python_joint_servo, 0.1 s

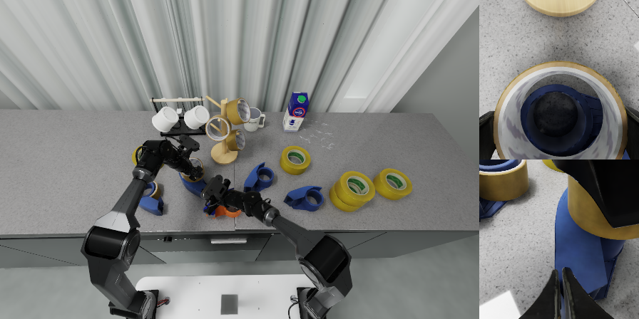R joints 41 104 -67 99 19 -110, 346 98 74, 45 76 -47, 87 -49 4, 0. L joints -14 108 -100 -15 69 28, 435 153 103, 33 -27 -91, -61 -79 1, 90. Camera 0 1 783, 57 -5 -82, -2 -100 4
right.servo_j([0.708, 1.818, -1.175, 1.733, 0.332, -1.923])
right.gripper.move(0.000)
left.servo_j([-0.250, 1.880, -1.749, -0.253, 1.208, 0.495])
left.gripper.move(0.090)

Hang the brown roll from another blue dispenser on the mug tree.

right.servo_j([0.707, 1.790, -1.209, 1.605, 0.317, -1.734])
left.servo_j([-0.207, 1.852, -1.795, -0.326, 1.187, 0.473])
left.gripper.move(0.079)
